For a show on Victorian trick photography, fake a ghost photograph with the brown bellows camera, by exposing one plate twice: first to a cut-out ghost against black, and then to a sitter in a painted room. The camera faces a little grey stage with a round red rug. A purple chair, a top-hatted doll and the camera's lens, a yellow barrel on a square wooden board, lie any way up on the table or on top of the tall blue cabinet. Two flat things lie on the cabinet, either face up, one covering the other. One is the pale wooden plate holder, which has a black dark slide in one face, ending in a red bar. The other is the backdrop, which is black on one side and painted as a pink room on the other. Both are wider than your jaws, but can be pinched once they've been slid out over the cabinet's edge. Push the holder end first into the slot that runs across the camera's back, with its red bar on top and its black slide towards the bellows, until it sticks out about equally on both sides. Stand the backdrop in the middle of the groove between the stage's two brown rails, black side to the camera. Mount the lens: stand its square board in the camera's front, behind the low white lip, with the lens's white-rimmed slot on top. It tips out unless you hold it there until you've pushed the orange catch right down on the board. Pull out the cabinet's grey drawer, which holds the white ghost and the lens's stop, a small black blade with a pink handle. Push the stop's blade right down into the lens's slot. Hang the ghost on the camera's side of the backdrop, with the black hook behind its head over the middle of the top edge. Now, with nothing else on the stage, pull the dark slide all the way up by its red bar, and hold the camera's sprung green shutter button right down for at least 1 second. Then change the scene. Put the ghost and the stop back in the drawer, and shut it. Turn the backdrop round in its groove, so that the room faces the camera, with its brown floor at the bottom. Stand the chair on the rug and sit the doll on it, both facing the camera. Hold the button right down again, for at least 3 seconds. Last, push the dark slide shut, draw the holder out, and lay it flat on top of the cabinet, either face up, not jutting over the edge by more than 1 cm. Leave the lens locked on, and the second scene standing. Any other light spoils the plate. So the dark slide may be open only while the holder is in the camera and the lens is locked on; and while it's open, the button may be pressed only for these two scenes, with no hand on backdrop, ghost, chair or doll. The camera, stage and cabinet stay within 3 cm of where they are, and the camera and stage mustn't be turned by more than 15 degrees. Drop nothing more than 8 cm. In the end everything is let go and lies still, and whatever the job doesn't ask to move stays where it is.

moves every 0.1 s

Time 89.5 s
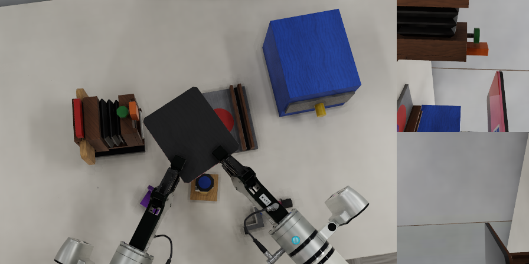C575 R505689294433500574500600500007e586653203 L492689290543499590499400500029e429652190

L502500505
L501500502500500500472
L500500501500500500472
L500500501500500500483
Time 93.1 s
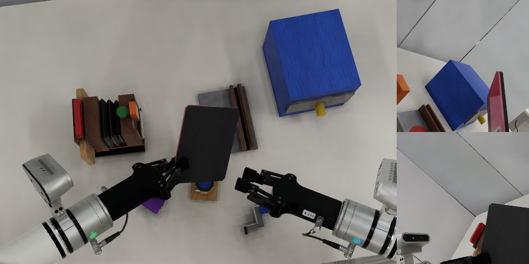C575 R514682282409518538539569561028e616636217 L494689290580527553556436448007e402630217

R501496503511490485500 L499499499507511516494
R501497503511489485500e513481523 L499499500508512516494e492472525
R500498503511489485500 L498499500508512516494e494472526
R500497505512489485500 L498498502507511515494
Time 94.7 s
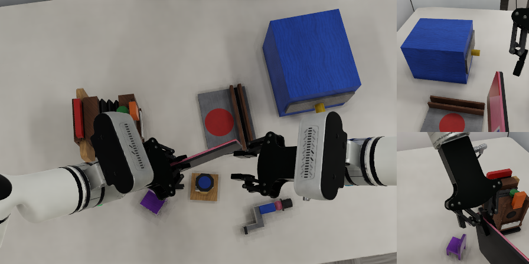C575 R512682286432572511510494599028e607585268 L493690289560574530533511406007e409592249

R493496510511487490500 L499501502505508512494
R496498506506492494500 L500501500500502506494
R498501500505498496500
R498503500507497493500 L500501499502503505494
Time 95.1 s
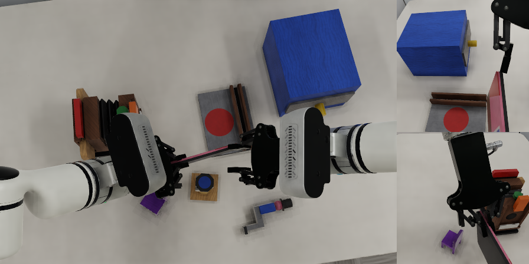C575 R511681289436576511502488599028e601581271 L493691290554579529527517405007e412589252

R498503501509494492500 L501501500503505506494
R497503503512491490500e505521501 L502501500504506507494
R496504504513490489500e505526503 L500502500503506508494
R503509504509493490500 L502501500504506508494
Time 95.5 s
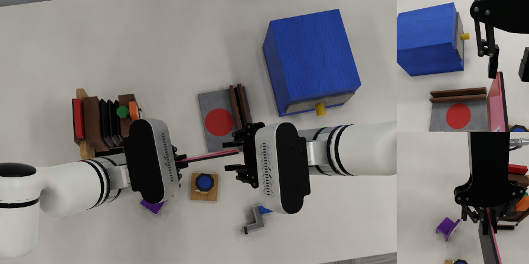C575 R510682290445582515489475596028e600585273 L493691290548583529516525404007e415587254

R501505500503497495500 L501500500502502504494e500505501
R497500500 Le497506498
L499502498
hold
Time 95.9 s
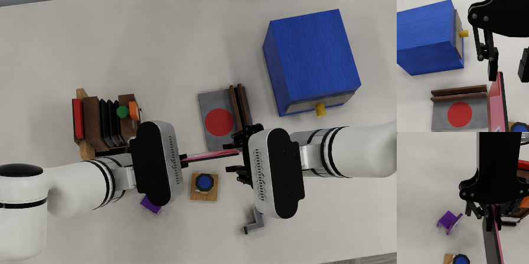C575 R510683290447583515487474596028e599586274 L493692290546583530514526405007e415588254

hold
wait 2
R496506502
R492512504
R491513503500499500500
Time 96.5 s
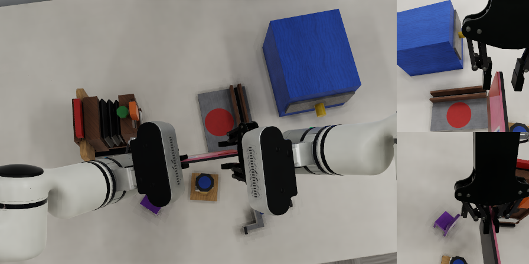C575 R508685291447583516487474596028e597589274 L493692290546583530515526405007e415588254

R493510501e501522501
R496509500e503522499
R498510497
R497508499
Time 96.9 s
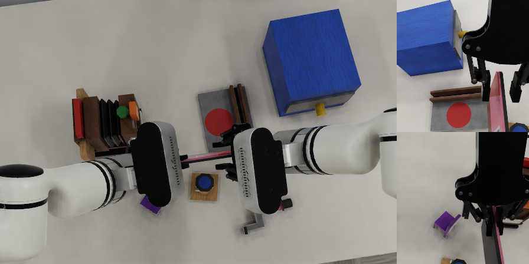C575 R506689292447583515486474596028e597595275 L493692290546583530515526405007e415588254

R496505500
R497506500
R497506500e500513499
R498505500e501513498
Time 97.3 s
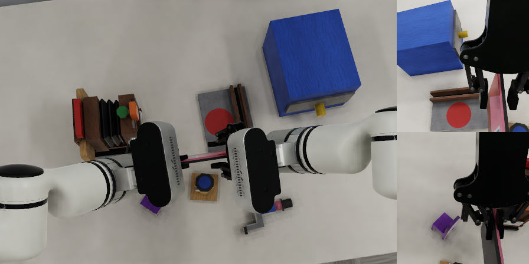C575 R504690292447583516486473595028e596598275 L493692290546583530515526405007e415588254

R499504498499500500472
R500502498500500500472
R500500499500500500484
R500500500500500500494
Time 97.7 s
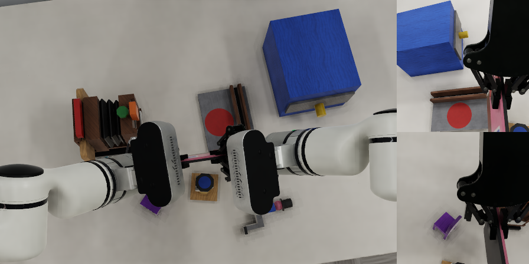C575 R504691292447583515486473595007e597600275 L493691290546583530514526405007e415588254

R500500500500500500494
R500500500500500500494
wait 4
L500500500500500500514
L500500500500500500510
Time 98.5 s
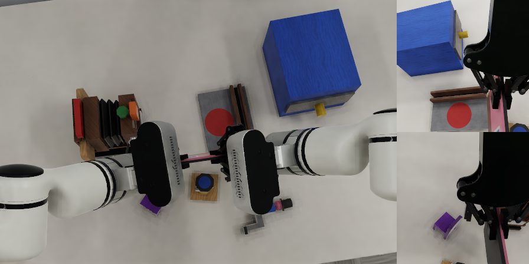C575 R504691292447583515486474595007e597600275 L493691290546583530515526405012e415588254

L500500500500500500508
hold
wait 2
L495492497
L490483494
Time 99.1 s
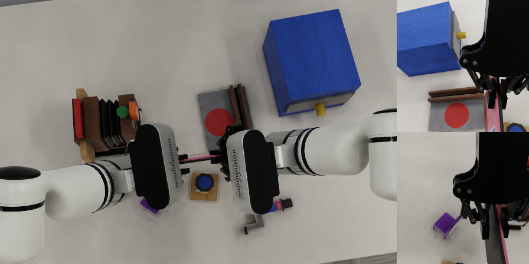C575 R504691292447583515486474595007e597600275 L492690288547583529514525404016e414587253

L487478496
L487478496
R501503502500508501494 L491486499e487495488
R501506503499516502494 L496494503e488508491
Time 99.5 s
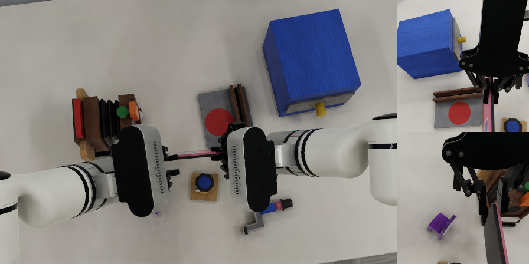C575 R505692293448583520495474596007e597604274 L489683287547583530513527405016e411581249

R500508500499517503494 L496501500
R500507500499518503494 L498501500
R500506500499518503494e500541484
R500504500498518503494e497540483 Le492512496
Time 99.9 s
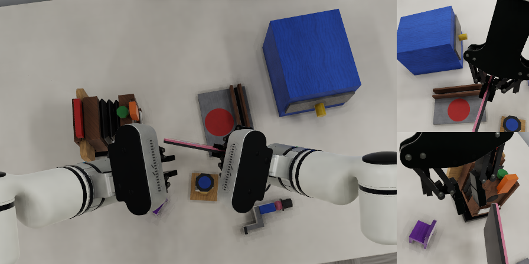C575 R506694295452581533522475594007e598618269 L488683287547583530514527405016e409583248

R502504499497518504494 Le490516494
R502502500498518504494 L498503498
R503501501498518504494
R502499502498518504494 L501498501
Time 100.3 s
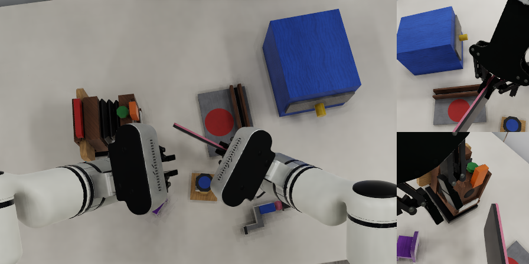C575 R508695296458580543548480585007e595629263 L488683287547583530515526405016e408586247

R504499503498518504494 Le493514495
R504499503498518504494e488525484 Le492515494
R506499504497519505494e488522485 L499503498
R506500504496519505494
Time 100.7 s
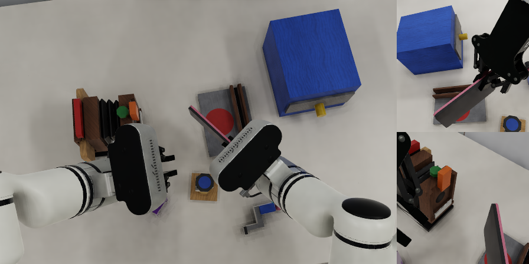C575 R511694298466579550570486570007e591638258 L488683287546583530515526404016e406588246

R507500507497518504494
R508500509498518504494
R509502510497518504494
R509504511497519504494 Le496508497
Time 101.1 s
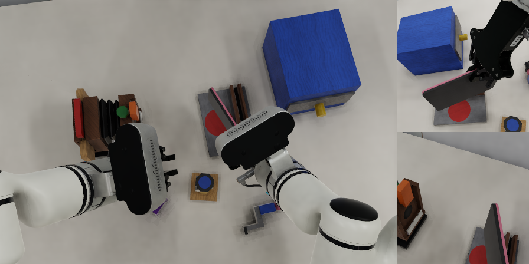C575 R515695303476580555587492549007e586642256 L488683287547583530514526405016e406589246

R509505512497518504494e489500505 Le496508497
R507505510497515503494e492495509
R507504510499510501494
R505504508499508501494
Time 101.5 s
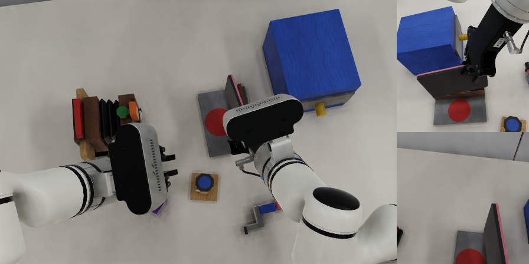C575 R518697307484581557595497531007e582642258 L488683287546583530515526405016e405591245

R503503507499507502494e497493510
R502502506499506502494e499489514
R503502506500504500494
R503502505500505500494
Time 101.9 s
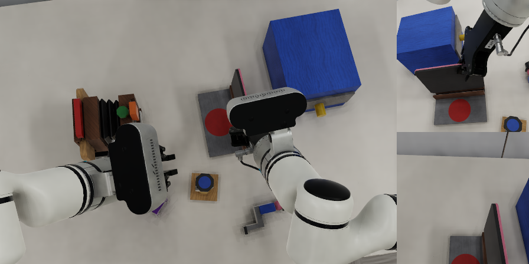C575 R520698309488581557597499522007e582639261 L488683287546583530515526405016e405591245

R502503504499505501494e497492509
R501502504499504501494e499489512
R502500504
R501500502
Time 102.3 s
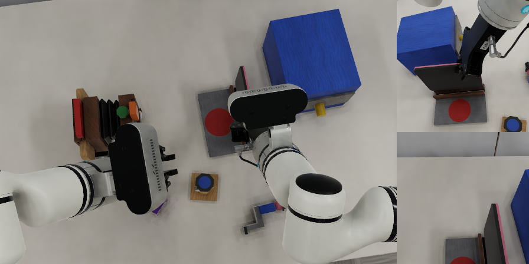C575 R520699311490582557598500518007e581637264 L488683287546583530515526405016e405591245

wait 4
R499500500
hold
R499502500
R499504500e500490509
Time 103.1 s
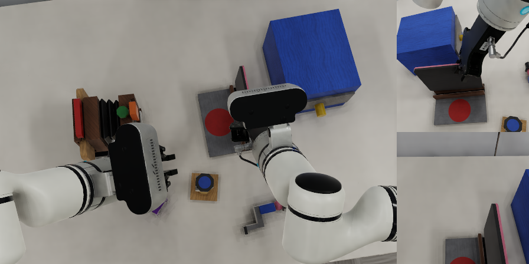C575 R520700310490582556598500518007e581636264 L488683287546583530515526405016e405591245

R499505500e500488510
R500502504
R501503502
R500504500
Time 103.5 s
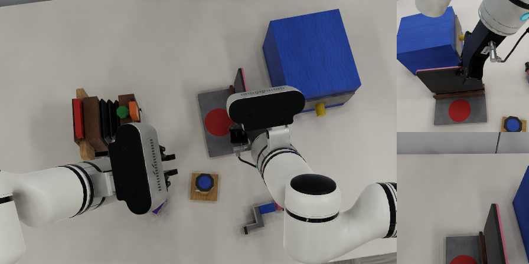C575 R520702311490582557598500518007e581634266 L488683287546583530515526405016e405591245

R500504501e499492506
R500504501e499490508
R500501502
hold
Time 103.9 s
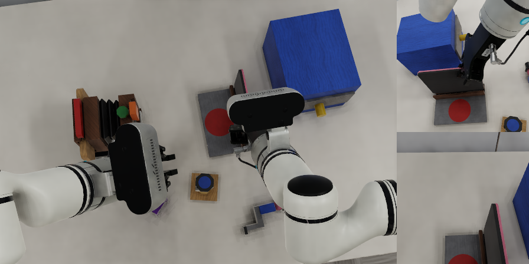C575 R520703311490582557598500518007e581632268 L488683287546583530515526405016e405591245

hold
hold
R499506503496500500494
R499512505491500499494
R499509505493501499494
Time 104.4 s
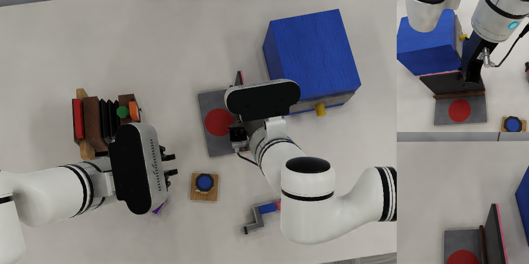C575 R520706312491586551598500518007e580631269 L488683287546583530515526405016e405591245

R499504502497501500494
R499501500499500500514
R499500500500500500510
R499500500500500500508
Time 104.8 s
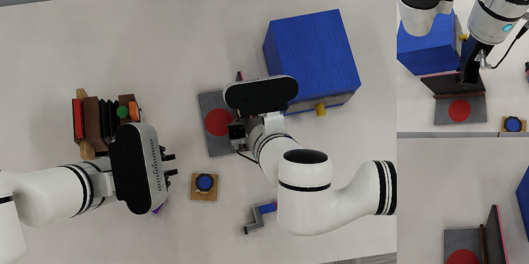C575 R520707312491587549598500518016e579630269 L488683287546583530515526405016e405591244

hold
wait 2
R500494497 L489505492503503498500
R501488494 L477510484507506496500
R502486493 L467516479507505495500
